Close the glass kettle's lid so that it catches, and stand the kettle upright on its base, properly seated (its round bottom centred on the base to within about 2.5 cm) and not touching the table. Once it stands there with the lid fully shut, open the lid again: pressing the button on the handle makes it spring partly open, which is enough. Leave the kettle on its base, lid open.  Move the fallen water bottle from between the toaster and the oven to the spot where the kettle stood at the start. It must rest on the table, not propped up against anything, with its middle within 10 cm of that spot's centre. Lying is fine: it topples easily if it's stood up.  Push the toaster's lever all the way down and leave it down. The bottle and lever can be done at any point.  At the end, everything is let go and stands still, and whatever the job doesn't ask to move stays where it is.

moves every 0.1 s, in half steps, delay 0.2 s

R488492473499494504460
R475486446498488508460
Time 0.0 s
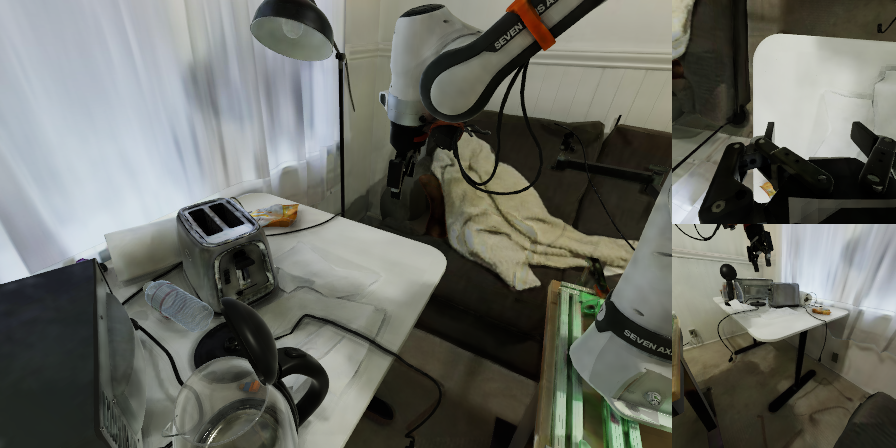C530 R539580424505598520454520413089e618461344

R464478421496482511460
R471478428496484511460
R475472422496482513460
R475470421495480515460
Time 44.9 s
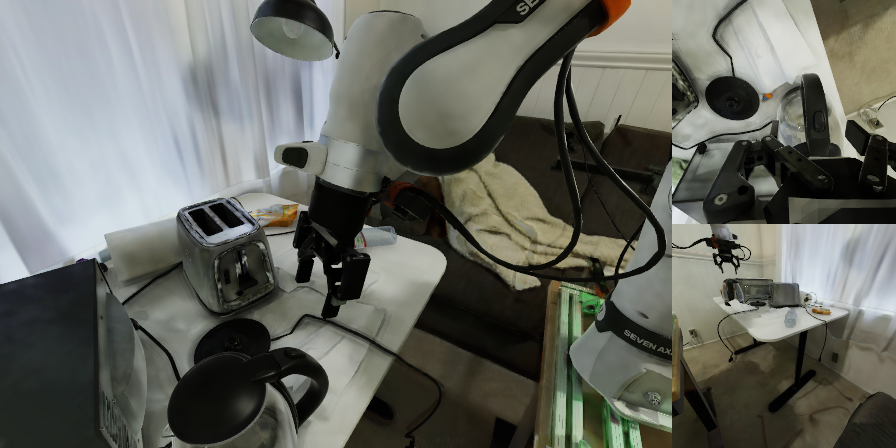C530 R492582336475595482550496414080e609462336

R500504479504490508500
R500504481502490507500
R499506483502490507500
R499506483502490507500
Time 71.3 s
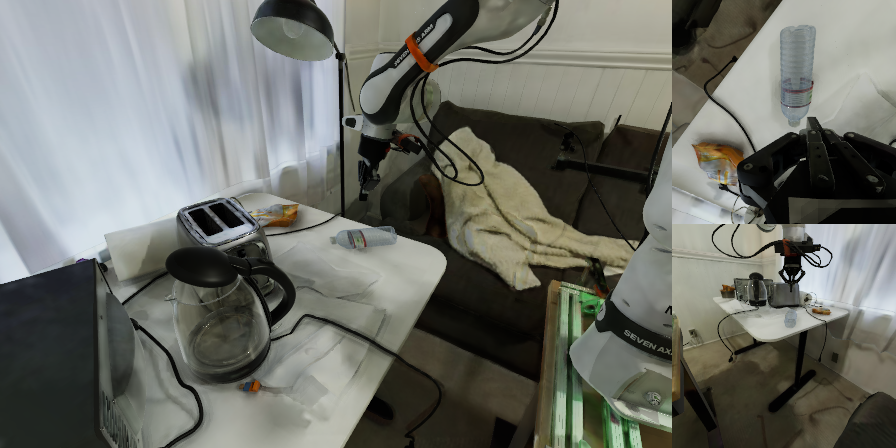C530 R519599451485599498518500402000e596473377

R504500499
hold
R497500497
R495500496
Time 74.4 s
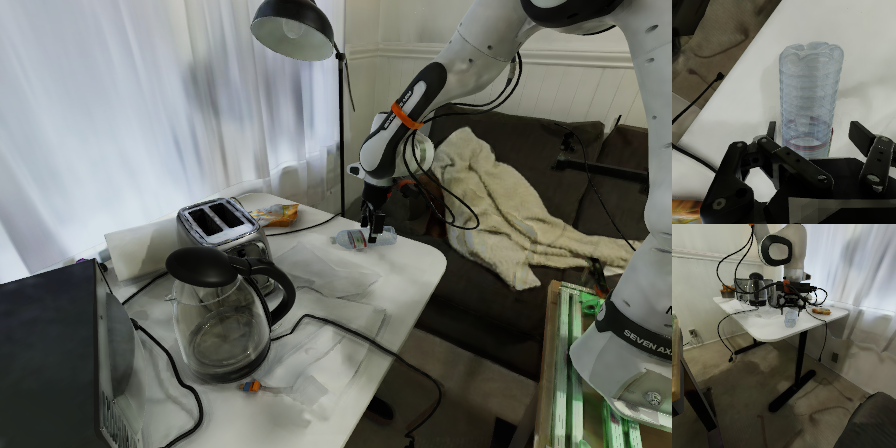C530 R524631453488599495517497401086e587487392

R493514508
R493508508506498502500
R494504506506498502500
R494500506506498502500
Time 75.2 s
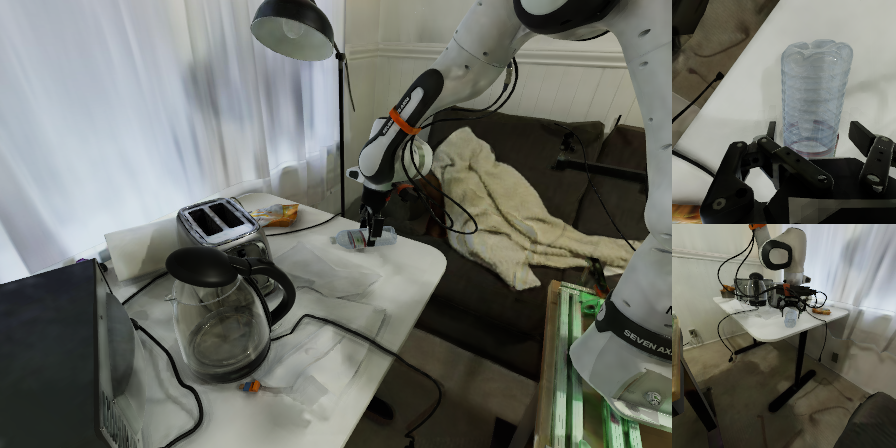C530 R523634454487599496517498401086e586489393

hold
hold
hold
R503498497
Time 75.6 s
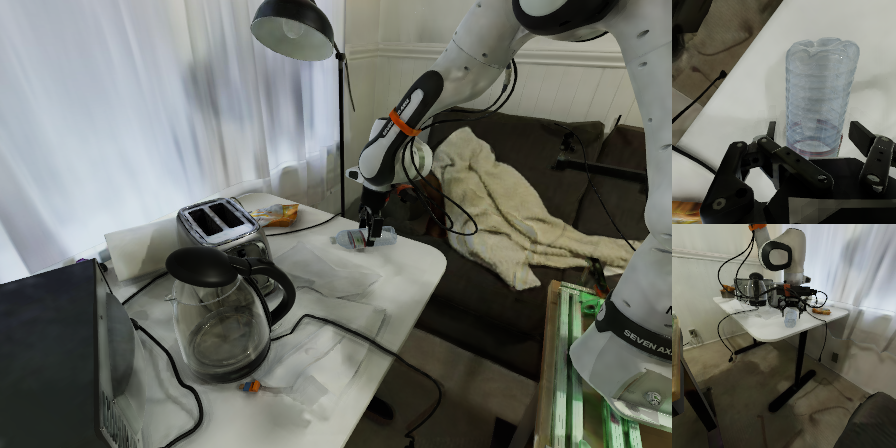C530 R523634454487599497517500402086e586489393

R503498497
R503498497
hold
hold
R500496500
R500496500
R500496500
R500496500
R500496500
R500496500
R500496500
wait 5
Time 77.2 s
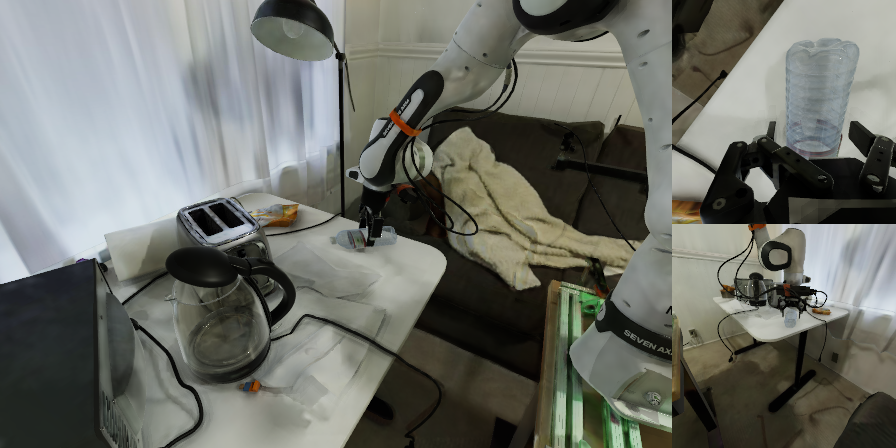C530 R523634454486599498518500402086e586489393

R503500497498500499460
R501500498498500499460
R501500498498500499460
R501500498498500499460
R501500498498500499460
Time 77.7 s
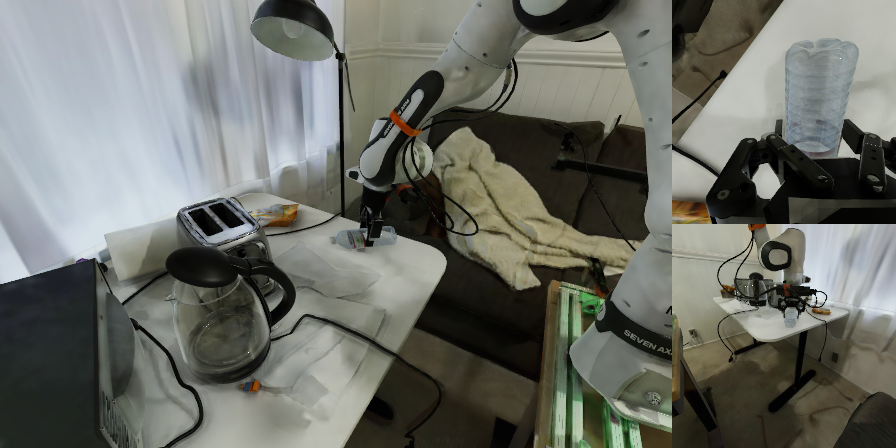C530 R523634454487599497518500402067e586489393

R501500498498500499460
R501500498500500500460
R501500498500500500460
hold
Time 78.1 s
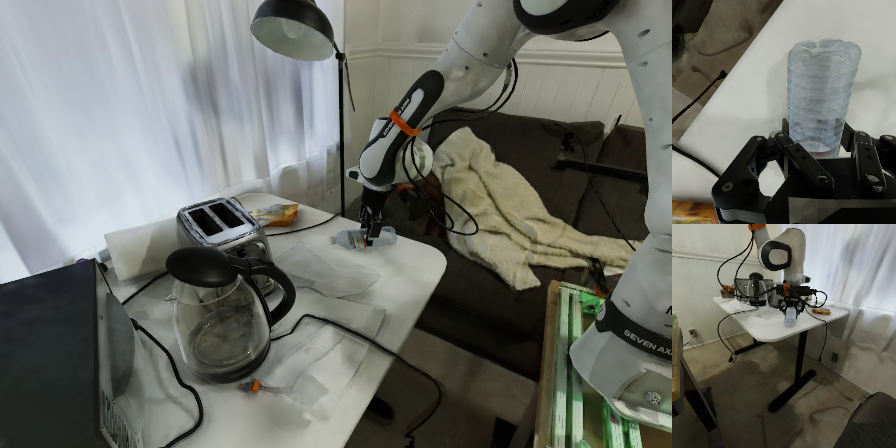C530 R523634454487599497518500402058e586489393

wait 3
R501462492
R499426483
R496392465500498500490
R496372448500494500490
R496388427500488500490
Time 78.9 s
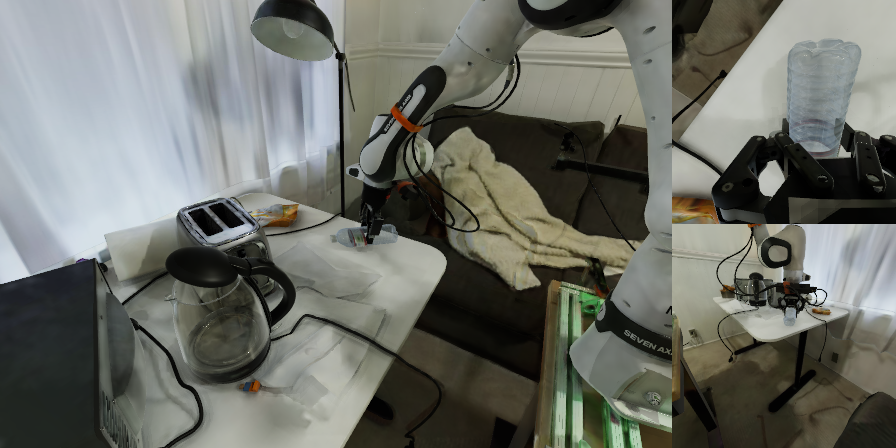C530 R523628453487599497518499402058e588485389

R498412413500484500490
R501438406499480502490
R500460401499476502490
R498472401501472503490
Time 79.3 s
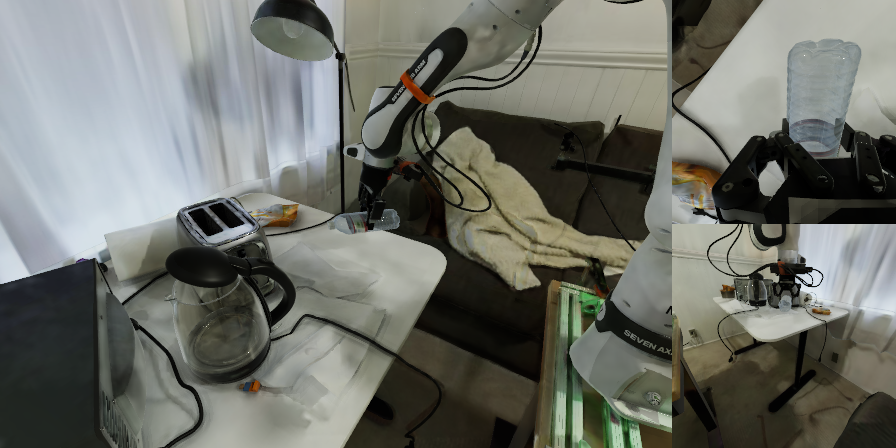C530 R521615444488599496523499403058e592477381

R496478402501470503490
R494482429501476504490
R491480430501476504490
R488480427502474507490
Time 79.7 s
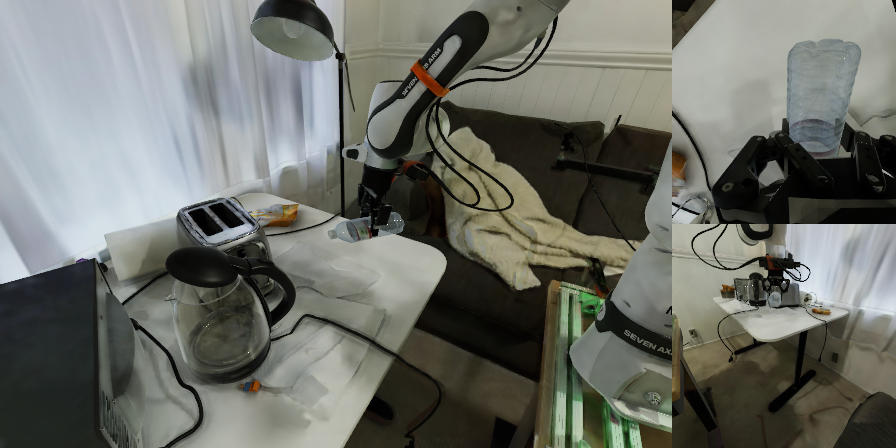C530 R522611427490599494536498407058e595471372

R485478415502472507490
R485480430502476507490
R483476427502476507490
R482476425502474507490
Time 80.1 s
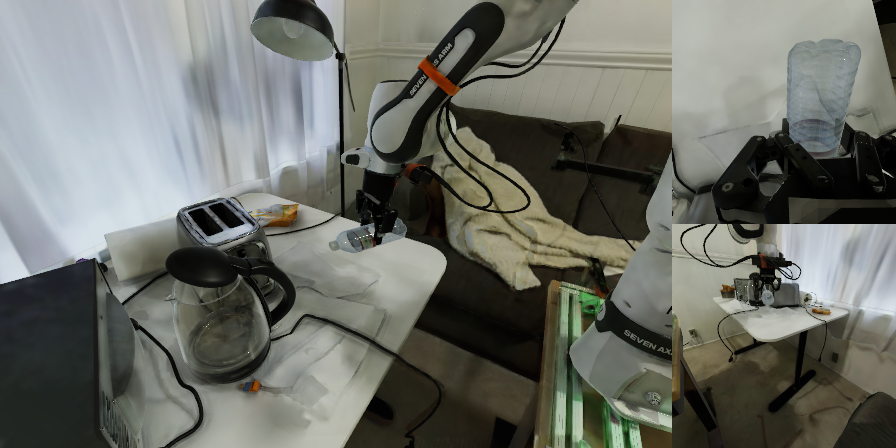C530 R522610418491599492545497411058e597469367

R481474416501472509490
R484478434501478509490
R480476431501478509490
R480476426502476507490
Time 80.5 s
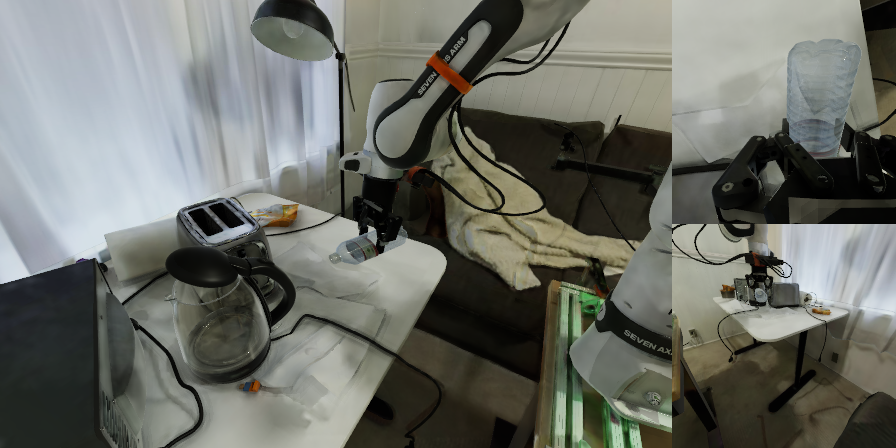C530 R520608404492599491557497418058e599466360

R474476416500474506490
R476480431500480506490
R470478429500482506490
R467478426499482508490
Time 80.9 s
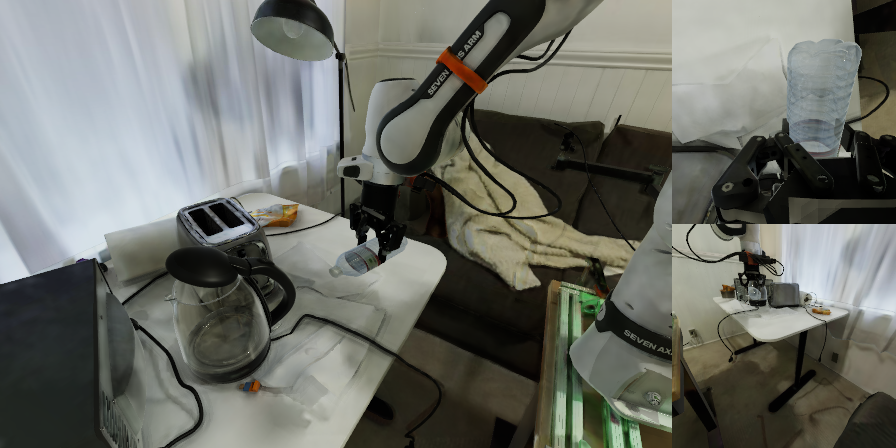C530 R519606395493599491564498423058e600465355

R462478414498480508490
R466480430498484506490
R462482429500486506490
R456482427498488506490
